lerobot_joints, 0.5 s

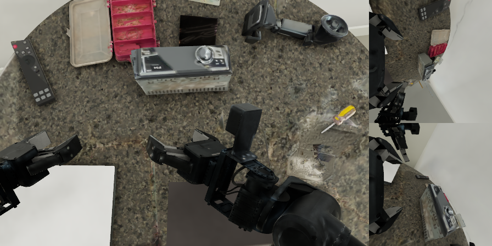R joints 1 -28 42 -108 -67 15 -17, 383 29 140, 64 64 -43, 27 -71 -65, 107. L joints 12 61 -27 -107 85 10 -12, 387 207 147, 62 -67 -41, -30 -69 66, 107. Camera 150 6 910, 31 -1 -95, -4 -100 0
{"right_j1.pos": 1.5, "right_j2.pos": -27.9, "right_j3.pos": 42.2, "right_j4.pos": -108.1, "right_j5.pos": -66.6, "right_j6.pos": 14.7, "right_j7.pos": -17.0, "right_grip.pos": 100, "left_j1.pos": 11.6, "left_j2.pos": 61.1, "left_j3.pos": -27.2, "left_j4.pos": -106.9, "left_j5.pos": 85.1, "left_j6.pos": 9.8, "left_j7.pos": -11.7, "left_grip.pos": 100}

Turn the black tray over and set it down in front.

{"right_j1.pos": 1.1, "right_j2.pos": -21.1, "right_j3.pos": 44.6, "right_j4.pos": -107.7, "right_j5.pos": -70.1, "right_j6.pos": 18.4, "right_j7.pos": -25.5, "right_grip.pos": 100, "left_j1.pos": 15.6, "left_j2.pos": 69.1, "left_j3.pos": -23.3, "left_j4.pos": -104.8, "left_j5.pos": 92.8, "left_j6.pos": 15.0, "left_j7.pos": -15.7, "left_grip.pos": 100}
